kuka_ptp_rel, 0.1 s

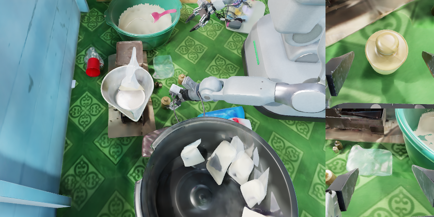R joints -41 26 -52 119 61 2 42, 381 -164 227, 73 24 -64, 31 -95 0, 72. L joints 64 -61 -3 -78 -28 24 -1, 479 209 49, 61 -20 -76, -31 -95 0, 85. Camera 483 774 1015, 2 -47 -88, -100 -5 1

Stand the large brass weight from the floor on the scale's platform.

R: GRIP(72.3)
L: PTP_REL {A1 -0.41, A2 -0.25, A3 0.20, A4 0.70, A5 0.10, A6 -0.22, A7 0.16}
L: GRIP(84.7)
